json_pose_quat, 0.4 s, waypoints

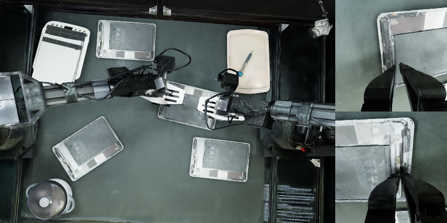R 57 -218 15, 0 0 -100, -23 -97 0, 0. L 95 -54 29, -7 -29 -96, -22 -93 29, 4. Camera 6 -12 840, 7 -6 -100, 0 -100 6
{"right": {"position": [0.057, -0.218, 0.015], "rotation": [0.002, -0.993, 0.116, -0.001], "gripper": 0.000}, "left": {"position": [0.095, -0.054, 0.029], "rotation": [0.148, 0.982, -0.114, -0.016], "gripper": 0.004}}

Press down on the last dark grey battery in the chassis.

{"right": {"rotation": [0.000, -0.993, 0.115, -0.001]}, "left": {"position": [0.095, -0.054, 0.026], "rotation": [0.144, 0.983, -0.113, -0.024], "gripper": 0.002}}
